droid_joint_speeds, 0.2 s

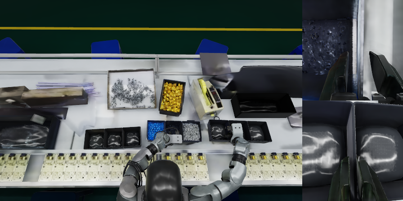R joints -50 -66 23 51 42 36 36, 346 -407 136, 63 -5 -78, 0 -100 7, 7. L joints -70 1 -54 51 4 31 -46, 316 -79 31, 11 -44 -89, -99 -1 -12, 28. Camera 17 56 1131, 47 0 -88, 3 -100 1

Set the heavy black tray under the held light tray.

[0.00, 0.00, 0.00, 0.00, 0.00, 0.00, 0.00, 1.00, -0.03, -0.02, 0.01, 0.07, 0.00, -0.03, -0.02, 0.61]
